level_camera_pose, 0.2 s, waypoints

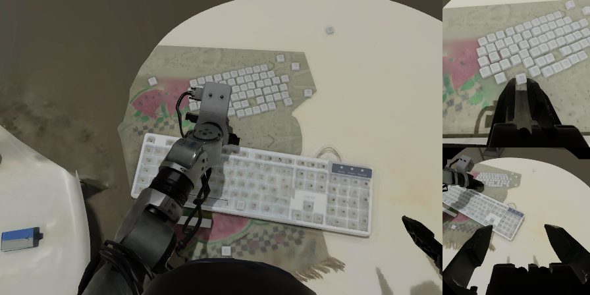R 294 509 116, -29 61 74, 94 4 33, 82. L -6 686 351, 14 71 69, 98 0 -20, 16. Camera 699, 0 92 38, 100 0 0
R574627279471561574594504533082 L499672338514571569598500480016

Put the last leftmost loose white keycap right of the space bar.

L499670338514571569598500480007
